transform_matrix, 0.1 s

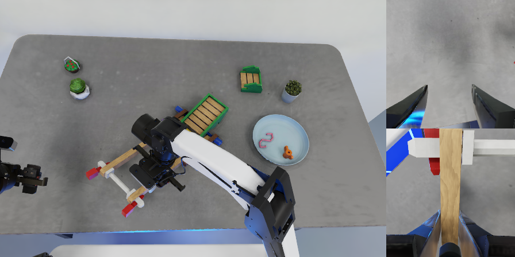R 235 52 100, -22 22 -95, 69 73 1, 16. L 219 340 197, 41 -7 -91, -14 -99 1, 47. Camera 3 -1 842, 48 -7 -88, -1 -100 8
right matrix: -0.693 0.685 -0.223 0.235 0.648 0.728 0.222 0.052 0.315 0.009 -0.949 0.100; gripper: 0.016
left matrix: 0.900 -0.142 0.413 0.219 -0.126 -0.990 -0.067 0.340 0.418 0.008 -0.908 0.197; gripper: 0.047

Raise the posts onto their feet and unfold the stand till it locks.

right matrix: -0.534 0.818 -0.212 0.248 0.759 0.575 0.306 0.071 0.372 0.002 -0.928 0.114; gripper: 0.000
left matrix: 0.899 -0.144 0.413 0.219 -0.128 -0.990 -0.067 0.340 0.418 0.007 -0.908 0.197; gripper: 0.048
